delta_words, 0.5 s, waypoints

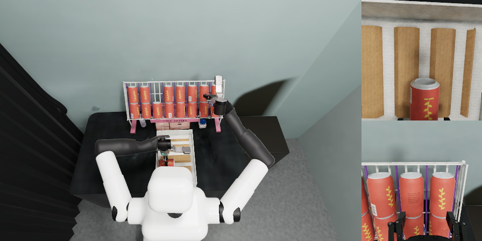R 200 900 772, -2 58 81, 100 1 1, 72. L -95 1223 462, 0 100 1, 4 1 -100, 72. Camera 1324, 0 84 54, 100 0 0

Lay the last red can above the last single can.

R down 2 near 1 tipaway 0 open 1 L right 1 down 55 near 6 tipaway 0 open 1
